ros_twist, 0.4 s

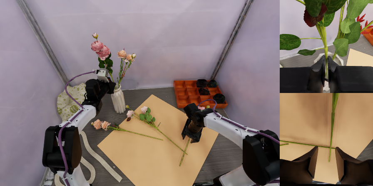R 257 -229 66, 17 -6 -98, -54 -84 -4, 41. L 558 187 263, 91 -40 -9, -39 -91 11, 5. Camera -73 48 831, 69 -2 -73, -6 -100 -3

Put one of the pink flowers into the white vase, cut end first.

right_twist: {linear: {x: 0.004, y: -0.003, z: -0.036}, angular: {x: -0.01, y: 0.00, z: 0.00}}
right_gripper: {position: 0.033}
left_twist: {linear: {x: -0.001, y: 0.000, z: 0.004}, angular: {x: -0.01, y: 0.01, z: 0.00}}
left_gripper: {position: 0.020}
